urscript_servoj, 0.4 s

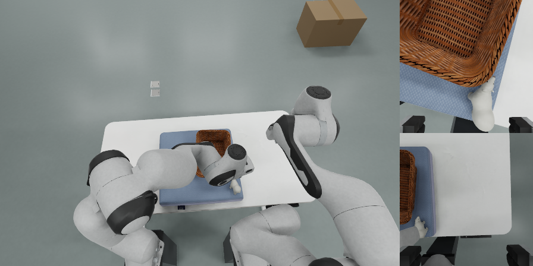R joints 18 -48 -32 -143 -24 99 44, 310 -396 338, 0 0 -100, -1 -100 0, 77. L joints -26 4 -33 -140 4 144 -35, 242 -173 117, 1 -1 -100, 28 -96 1, 78. Camera -126 -34 1127, 53 -1 -85, -5 -100 -2
servoj([0.3146, -0.8458, -0.5653, -2.5031, -0.4224, 1.7260, 0.7707]) # right
rq_move(2) # right
servoj([-0.4608, 0.0781, -0.5819, -2.4354, 0.0694, 2.5095, -0.6053]) # left
rq_move(1) # left

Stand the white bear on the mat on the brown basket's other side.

rq_move(0) # right
servoj([-0.4985, 0.1425, -0.5802, -2.3759, 0.1262, 2.4928, -0.7322]) # left
rq_move(2) # left
